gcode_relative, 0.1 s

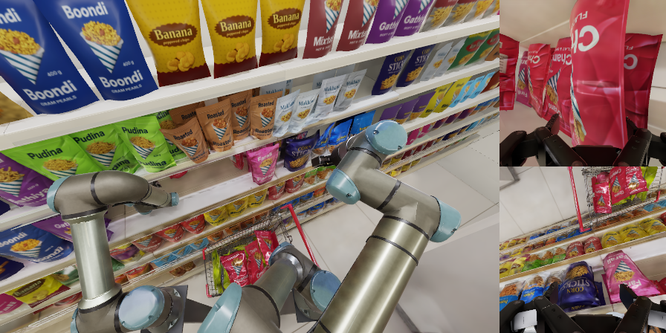R 373 -366 425, 48 0 -87, -1 100 0, 87. L 704 389 169, 92 -39 -7, 38 91 -16, 87. Camera -61 -57 972, 63 -3 -77, -7 -100 -2

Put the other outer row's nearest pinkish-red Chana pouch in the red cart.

T1 G91 G1 X0.0 Y0.0 Z0.0 A0.0 B0.0 C0.0 S87.4
T2 G91 G1 X2.8 Y1.3 Z-0.1 A0.0 B0.1 C0.6 S67.6
